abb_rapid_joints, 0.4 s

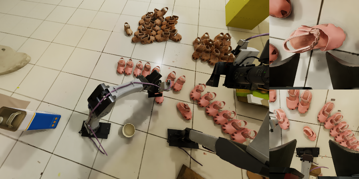R joints -12 85 110 -88 -4 -10, 267 -361 315, 46 -3 -89, -3 -100 2, 87. L joints -49 125 94 -28 22 32, 293 -107 42, 1 -60 -80, -100 -3 1, 68. Camera 57 4 728, 34 7 -94, 9 -100 -4
T_ROB_R: MoveAbsJ [-12.1,84.8,110.4,-88.2,-4.2,-9.9], vmax, fine, tool0;
T_ROB_R: g_MoveTo 87.0;
T_ROB_L: MoveAbsJ [-49.5,125.2,93.8,-28.4,22.4,32.5], vmax, fine, tool0;
T_ROB_L: g_MoveTo 68.0;

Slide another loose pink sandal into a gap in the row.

T_ROB_L: MoveAbsJ [-46.8,129.1,100.6,-34.2,29.2,42.3], vmax, fine, tool0;
T_ROB_L: g_MoveTo 68.8;
